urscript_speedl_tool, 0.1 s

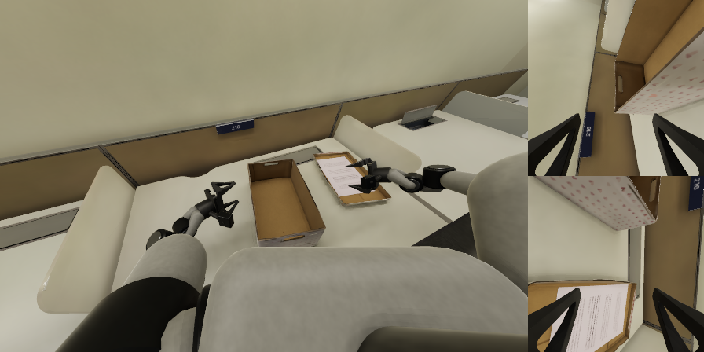R 372 459 441, -62 59 52, -24 -77 59, 85. L -111 440 333, 71 15 68, 4 97 -25, 84. Base. Camera 642, 0 72 69, 100 0 0

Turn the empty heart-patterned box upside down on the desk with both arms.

speedl(in_tool([0.103, 0.000, 0.023, -0.27, 0.31, -0.15]), a=5) # right
rq_move(13) # right
speedl(in_tool([0.005, 0.148, 0.056, 0.02, 0.03, 0.02]), a=5) # left
rq_move(16) # left
set_base([0.000, 0.000, 0.00])
